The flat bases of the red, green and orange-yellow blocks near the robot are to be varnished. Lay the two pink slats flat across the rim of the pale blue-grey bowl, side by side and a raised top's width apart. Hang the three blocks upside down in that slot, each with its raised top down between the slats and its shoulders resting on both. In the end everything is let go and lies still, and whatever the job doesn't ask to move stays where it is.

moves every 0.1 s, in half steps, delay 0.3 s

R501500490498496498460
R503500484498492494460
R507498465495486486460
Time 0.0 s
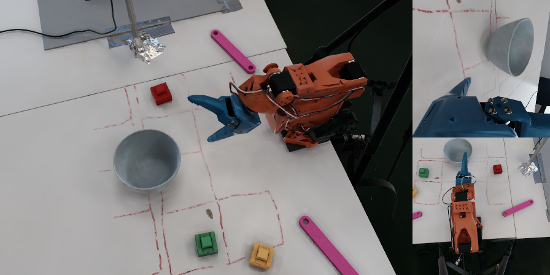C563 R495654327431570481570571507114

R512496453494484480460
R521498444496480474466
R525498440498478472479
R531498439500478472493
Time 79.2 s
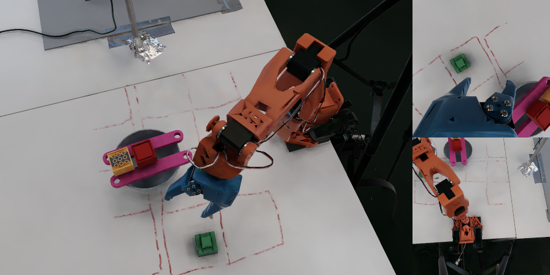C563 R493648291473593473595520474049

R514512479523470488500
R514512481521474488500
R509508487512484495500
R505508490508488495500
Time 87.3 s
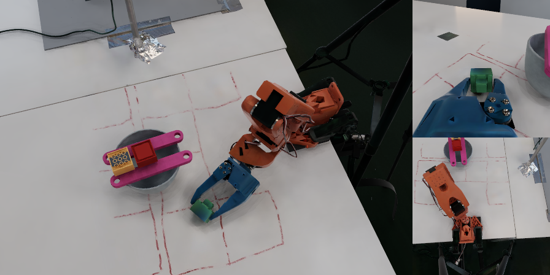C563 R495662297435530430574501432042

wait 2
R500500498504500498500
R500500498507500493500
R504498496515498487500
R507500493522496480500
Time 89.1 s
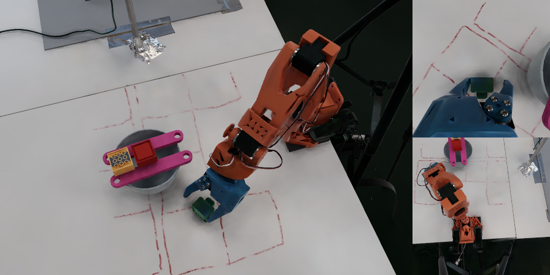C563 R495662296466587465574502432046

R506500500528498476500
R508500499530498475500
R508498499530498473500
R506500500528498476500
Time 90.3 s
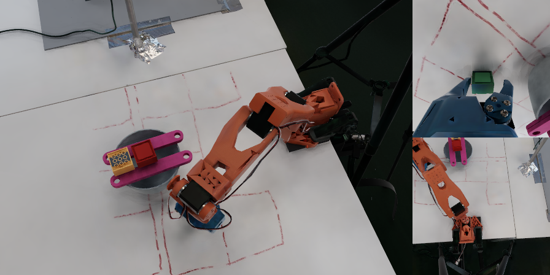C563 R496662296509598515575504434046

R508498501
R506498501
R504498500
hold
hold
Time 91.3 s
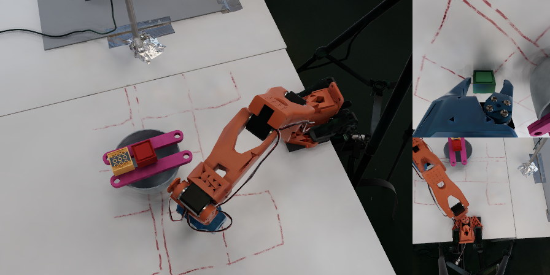C563 R496663297510598516575504434046

R500500500500500500471
R500500500500500500471
R500500500500500500471
hold
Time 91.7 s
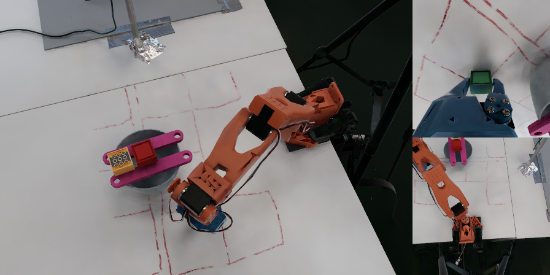C563 R496663297510598516575504434030

hold
R500492500496500502490
R500484500493500507490
R498460498487500511490
R498438496483500513490
R490428505478506520490
R483428517476512522490
R482444522476514522490
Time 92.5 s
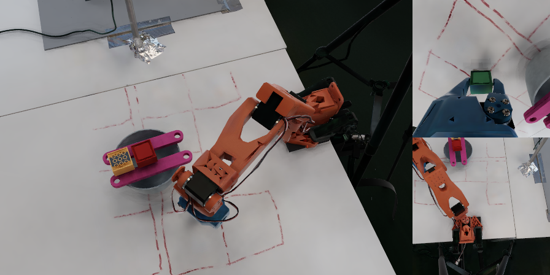C563 R496654296502600508575503434030

R482460524478514522490
R484470521476512524490
R482474520474512528490
R484480521474512528490
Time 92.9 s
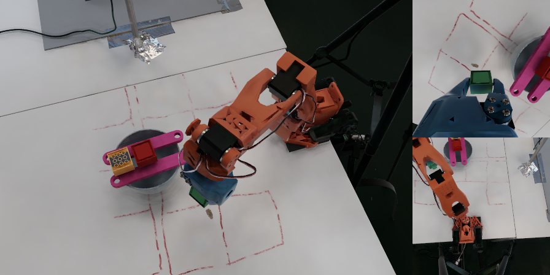C563 R495642299488599492571503430030

R484482523476512528490
R486484521476512528490
R486486521476512530490
R486490523476512530490
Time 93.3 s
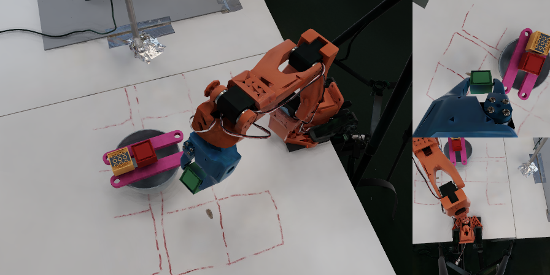C563 R492637303467591475565502424030

R486492523478512530490
R488496523480512530490
R488500523479512532490
R488504523481512532490
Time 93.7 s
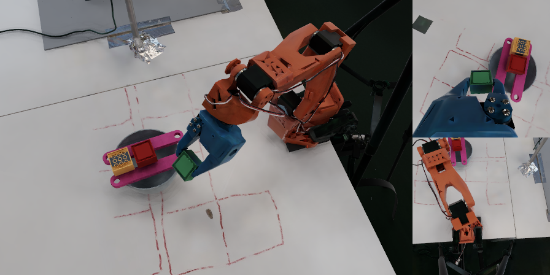C563 R489634306447576463559502419030

R488504525483512532490
R488504527483512532490
R488506525483514532490
R491504517490510519490
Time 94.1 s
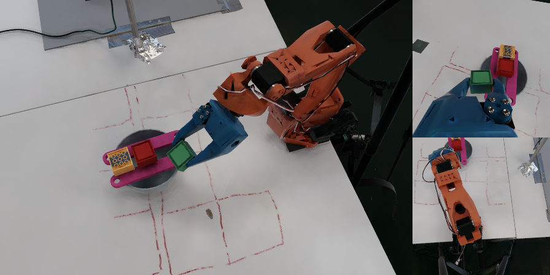C563 R487635310429556457552501415030

R493504515495508512490
R489504517495508514490
R489506517495510514490
R491504515495508512490
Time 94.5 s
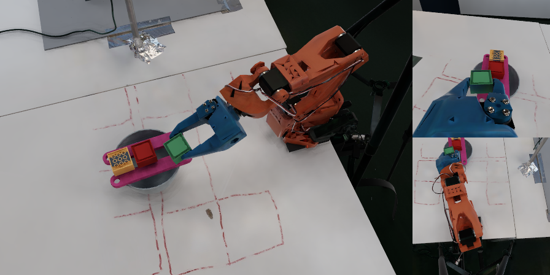C563 R486635313419540457547501412030

R491504515497508508490
R489504515499508506490
R491506513500506504490
R495506508
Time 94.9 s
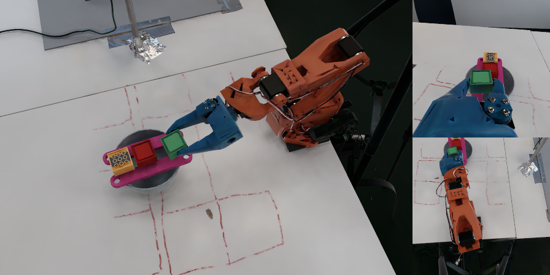C563 R484636316414531460543500410030

R497504506
R496500504
R498502504
R498500504
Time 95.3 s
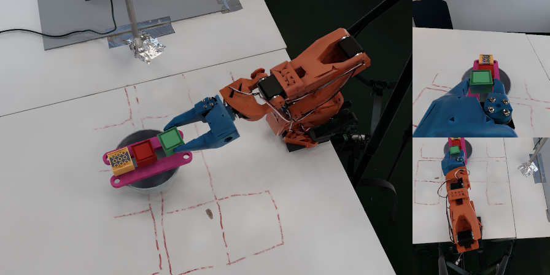C563 R483637316413529461541500409030

R497500506
R498500504
hold
hold
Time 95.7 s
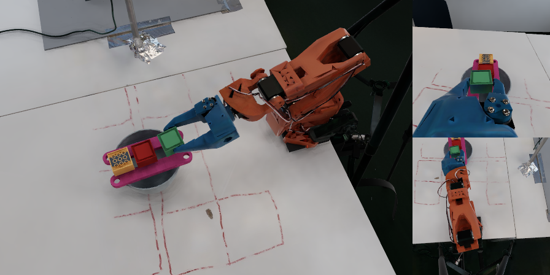C563 R483637317412529462540500408030

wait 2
R494504502496504500507
R491510507494506499500
R494520504
R498520502
R500518500
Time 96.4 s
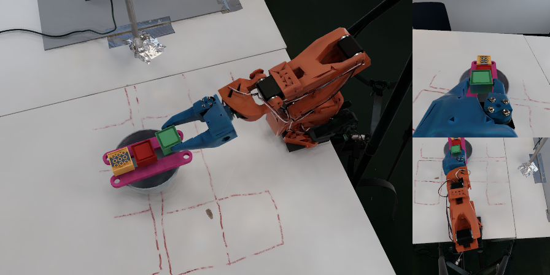C563 R482637318411528463538500408030

R500510500
R500510500
R500512500
R502516500
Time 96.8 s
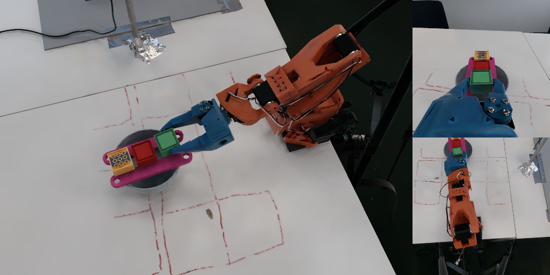C563 R482640318411528464538500407030

R502514500
R500508500
R500506500
R502506500
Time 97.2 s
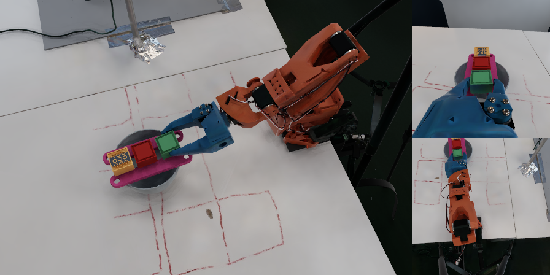C563 R481642318411527464538500407030

R502506500
R502504500
R502504500
hold
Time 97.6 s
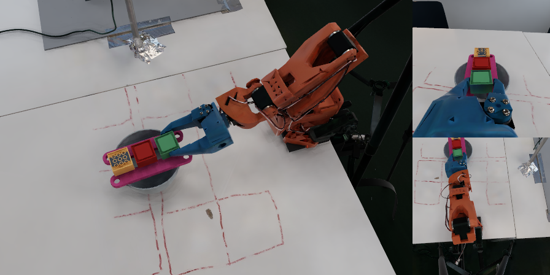C563 R481642318411527464538500407030

hold
R500502500500500500520
R500502500500500500520
R500500500500500500514
hold
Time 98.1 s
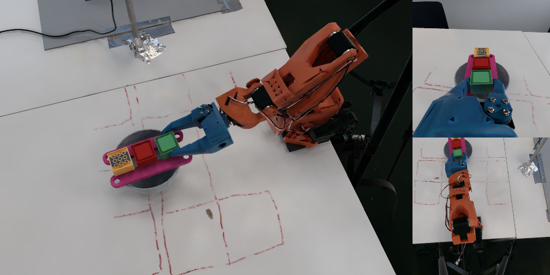C563 R482643318411527464538499407036

hold
hold
hold
R506492496502496498500
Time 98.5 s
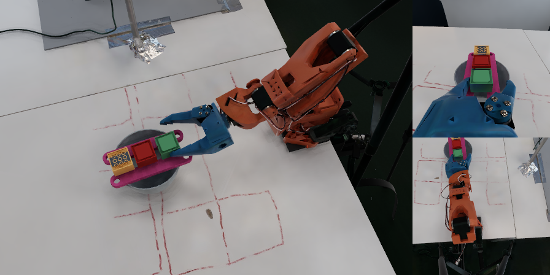C563 R482643318411528464538499407049

R511486491502494496500
R520474496503494490500
R529470506508496481500
R529462514508500481500
R530468520510504477500
R519472535506514481500
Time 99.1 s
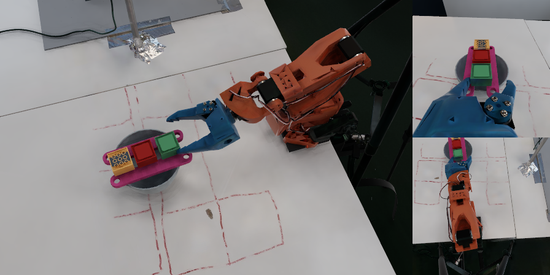C563 R486641320416541466538500407049

R509478541505522488500
R505484536503520492500
R502490530501516494500
R502494528502516496500
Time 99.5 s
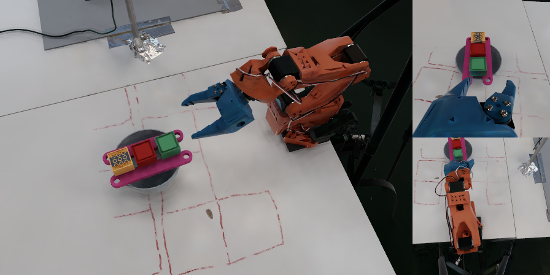C563 R491637325422557475531500405049

R502494524502514496500
R501492518502510498500
R501494516500510498500
R501496512500508498500
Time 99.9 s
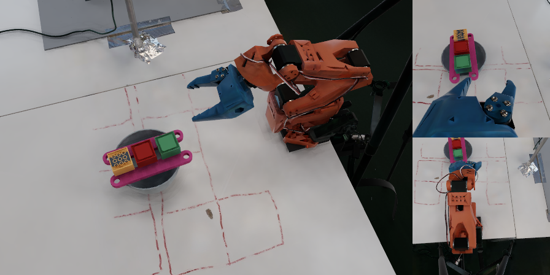C563 R491636331422560484520500402049

R501496514502508498500
R503496516502508498500
R503496514500508498500
R500494506
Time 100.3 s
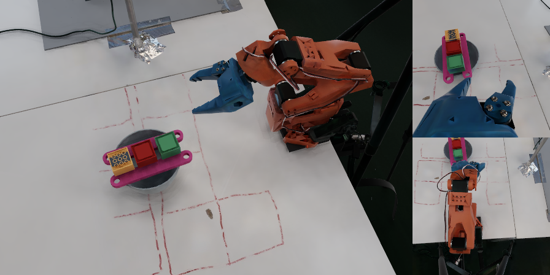C563 R492635334422561489514500401049

R500496502
hold
hold
hold
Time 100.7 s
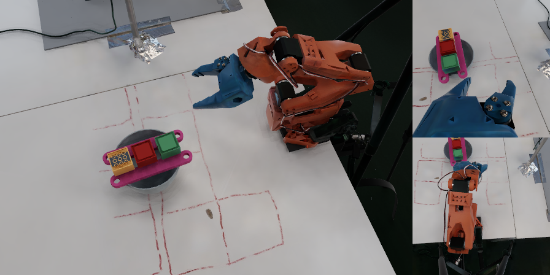C563 R492635335422562491511500401049

hold
hold
hold
hold
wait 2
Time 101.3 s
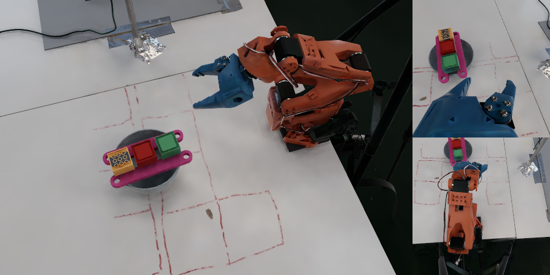C563 R492635335422562492511500401049

hold
hold
hold
hold
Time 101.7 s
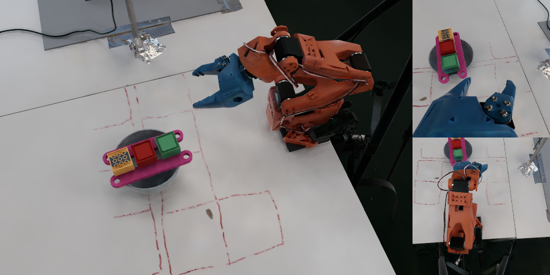C563 R492635335422562492511500401049

hold
hold
hold
hold
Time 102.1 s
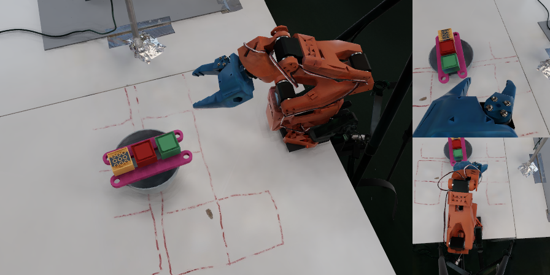C563 R492635335422562492511500401049

done
